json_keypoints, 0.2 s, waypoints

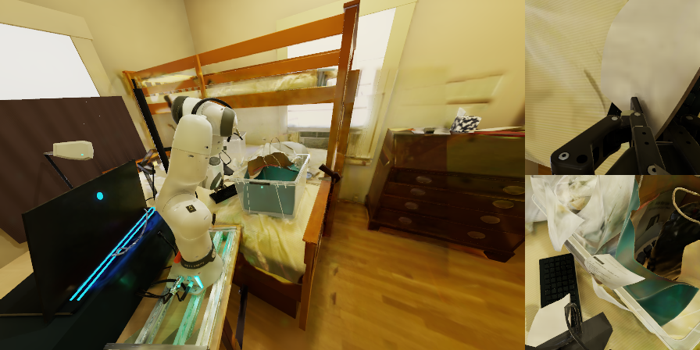R 554 91 95, 53 25 -81, -39 -78 -50, 9. Camera -380 -303 661, 88 7 -46, 3 -100 -8
{"arm": {"points": [490.4, 60.8, 191.6, 559.7, 102.4, 101.7, 548.4, 79.7, 87.3]}}

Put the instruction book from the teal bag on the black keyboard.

{"arm": {"points": [492.1, 60.6, 191.7, 559.9, 98.8, 99.7, 552.1, 83.2, 89.7]}}
